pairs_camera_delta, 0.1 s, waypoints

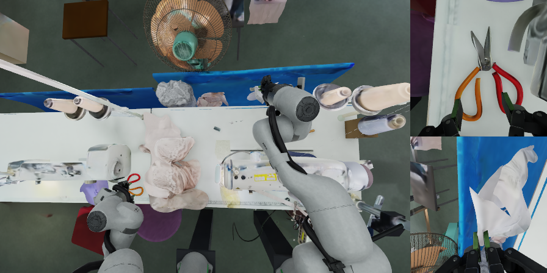R 261 -225 770, -8 -44 89, 26 86 44, 9. L -399 289 897, -10 1 99, -29 -96 -2, 63. Camera 912, -9 -6 -99

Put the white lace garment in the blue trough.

R: position x=+14 y=+2 z=+39 rotation rx=-1.1 ry=-4.8 rz=+3.9 grip=-9 | L: position x=+0 y=+0 z=-1 rotation rx=+0.0 ry=+0.0 rz=+0.1 grip=-1
